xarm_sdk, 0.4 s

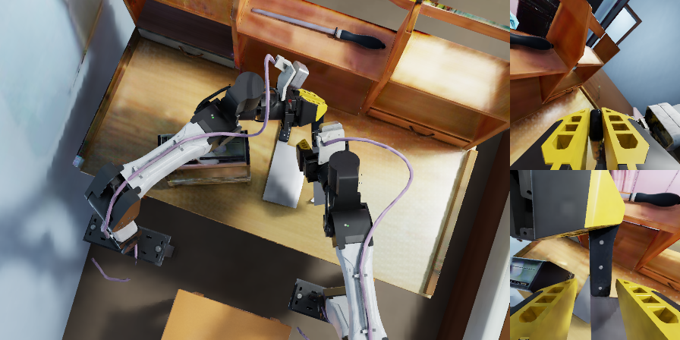R 324 -105 288, 69 45 -57, 50 -86 -7, 50. L 388 -86 334, 37 -91 -17, -60 -37 71, 15. Camera 12 -63 1507, 17 5 -98, 31 -95 0
right.set_servo_cartesian([323.9, -105.3, 288.0, -173.1, -55.3, 24.7])
right.set_gripper_position(447)
left.set_servo_cartesian([388.5, -86.1, 333.6, 103.6, -43.4, 12.4])
left.set_gripper_position(134)

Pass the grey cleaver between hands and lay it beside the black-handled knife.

right.set_servo_cartesian([329.5, -106.7, 275.6, -173.6, -54.1, 23.7])
right.set_gripper_position(452)
left.set_servo_cartesian([388.4, -86.1, 333.4, 103.6, -43.5, 12.4])
left.set_gripper_position(0)
